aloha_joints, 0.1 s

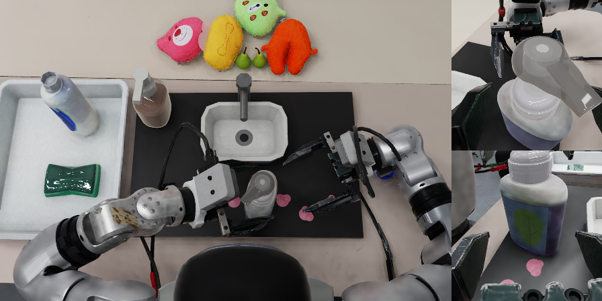R joints -32 -59 39 15 53 -13 90, 211 -78 90, -35 91 -23, 94 35 -4, 76. L joints -27 54 -23 -54 -69 48 -6, 186 -13 141, 26 -89 -36, -96 -29 1, 75. Camera 3 3 849, 33 4 -94, 2 -100 -4
[-0.474, 0.941, -0.398, -0.941, -1.204, 0.844, -0.098, 0.91, -0.550, -1.023, 0.683, 0.254, 0.924, -0.220, 1.579, 0.93]

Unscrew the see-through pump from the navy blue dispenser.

[-0.500, 0.906, -0.456, -0.917, -1.177, 0.871, -0.068, 0.85, -0.565, -1.023, 0.673, 0.248, 0.923, -0.227, 1.568, 0.93]
